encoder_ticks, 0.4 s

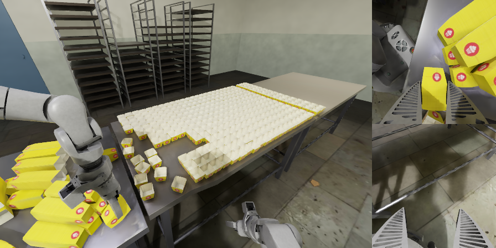R joints -68 0 1 -101 1 -55 0, 421 -235 -224, 48 0 -88, -2 -100 -1, 119. L joints -82 65 153 -125 67 -60 -20, 339 300 76, 0 1 -100, 63 78 0, 60. Base. Camera 42 27 631, 84 1 -54, 0 -100 -2
1277,2047,2058,893,2058,1420,2047,119,1117,2790,3787,630,2809,1366,1823,60,0,0,2048

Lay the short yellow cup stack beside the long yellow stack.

1277,2047,2058,893,2058,1420,2047,119,1049,2803,3841,649,2556,1417,1633,57,0,0,2048
